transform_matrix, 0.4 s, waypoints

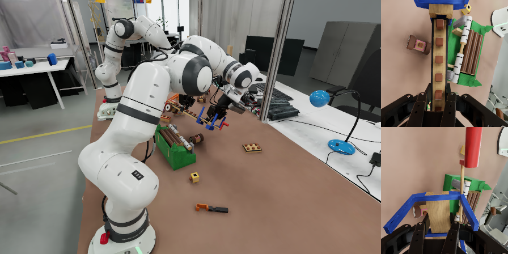R 468 -143 191, -57 13 -81, -80 -29 52, 43. L 387 44 185, -44 -32 -84, -77 -36 53, 32. Camera 53 -936 716, 30 79 -53, 93 -36 0
right matrix: 0.163 -0.802 -0.574 0.468 -0.948 -0.289 0.135 -0.143 -0.274 0.522 -0.808 0.191; gripper: 0.043
left matrix: 0.470 -0.768 -0.436 0.387 -0.878 -0.359 -0.316 0.044 0.086 0.531 -0.843 0.185; gripper: 0.032

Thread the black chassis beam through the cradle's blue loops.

right matrix: 0.160 -0.801 -0.576 0.465 -0.945 -0.293 0.145 -0.138 -0.285 0.521 -0.804 0.193; gripper: 0.004
left matrix: 0.473 -0.767 -0.433 0.377 -0.876 -0.357 -0.325 0.059 0.094 0.533 -0.841 0.185; gripper: 0.000
